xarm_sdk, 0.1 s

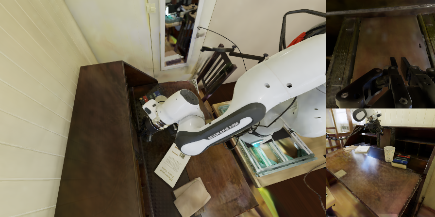R 703 -91 177, 61 -5 -79, 7 100 -1, 14. Camera 637 126 746, -13 -51 -85, -97 23 1
arm.set_servo_cartesian([703.2, -90.8, 177.4, -179.3, 37.8, 176.6])
arm.set_gripper_position(134)

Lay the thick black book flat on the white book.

arm.set_servo_cartesian([695.0, -118.7, 176.4, -180.5, 33.3, 180.2])
arm.set_gripper_position(208)
